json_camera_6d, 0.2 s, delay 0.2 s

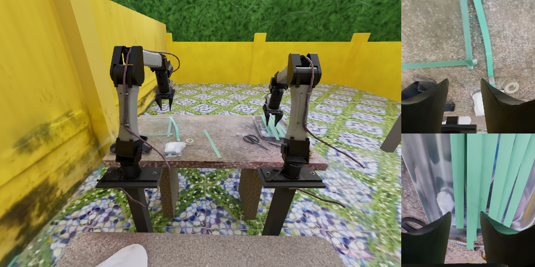R 408 -56 971, 3 78 63, 99 5 -10, 42. L -194 -144 934, 0 68 74, 100 1 -1, 46. Camera 469, 0 -88 -48
{"right": {"position": [0.408, -0.056, 0.971], "rotation": [0.107, -0.626, 0.772, 0.994, 0.048, -0.099], "gripper": 0.042}, "left": {"position": [-0.194, -0.144, 0.934], "rotation": [0.014, -0.735, 0.677, 1.000, 0.013, -0.006], "gripper": 0.046}}

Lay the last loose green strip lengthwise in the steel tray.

{"right": {"position": [0.336, -0.064, 0.943], "rotation": [0.043, -0.641, 0.766, 0.999, 0.017, -0.041], "gripper": 0.042}, "left": {"position": [-0.194, -0.144, 0.934], "rotation": [0.014, -0.735, 0.678, 1.000, 0.013, -0.006], "gripper": 0.046}}
